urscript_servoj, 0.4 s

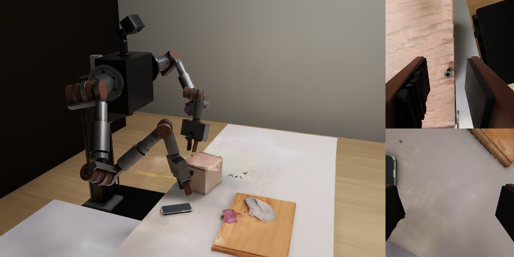R joints -78 53 103 -119 41 116 -20, 459 -438 183, 28 3 -96, 63 -76 16, 72. L joints -130 -105 152 -86 -38 98 19, 347 -50 191, -8 -26 -96, -96 29 0, 26. Camera 940 -1679 936, -32 88 -34, 94 34 0
servoj([-1.3668, 0.9322, 1.7948, -2.0810, 0.7203, 2.0165, -0.3424]) # right
rq_move(1) # right
servoj([-2.2756, -1.8294, 2.6473, -1.4949, -0.6625, 1.7186, 0.3403]) # left
rq_move(163) # left

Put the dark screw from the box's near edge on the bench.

servoj([-2.2402, -1.8107, 2.6634, -1.4835, -0.6402, 1.6746, 0.3645]) # left
rq_move(176) # left
